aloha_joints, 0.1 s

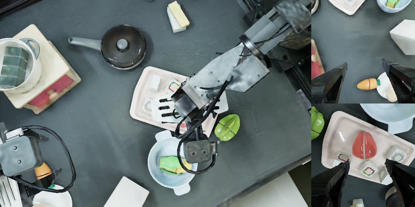R joints 9 10 17 0 62 -58, -60 -97 87, 0 0 -100, 37 93 0, 59. L joints -6 -35 49 2 43 -3, -21 193 179, -4 -53 -84, -100 8 0, 59. Camera -113 7 723, 15 -8 -98, -48 -88 0
[-0.111, -0.615, 0.850, 0.041, 0.756, -0.052, 1.00, 0.160, 0.171, 0.300, -0.002, 1.079, -1.014, 0.99]

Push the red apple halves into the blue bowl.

[-0.111, -0.615, 0.850, 0.041, 0.756, -0.052, 1.00, 0.158, 0.204, 0.327, -0.001, 1.040, -1.027, 0.99]
